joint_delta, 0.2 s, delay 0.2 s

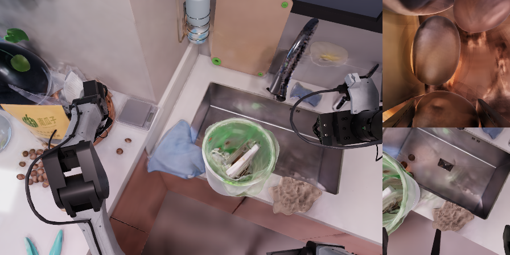R joints -12 78 98 -83 -5 -12, 283 -295 315, 45 -1 -89, 2 -100 2, 98. L joints 7 134 104 -49 -24 -41, 478 382 34, 13 43 -89, 79 -59 -17, 50. Camera 54 56 842, 45 -3 -89, -10 -99 -2

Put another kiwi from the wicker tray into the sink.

R500500500500500500501 L471546653380503466498
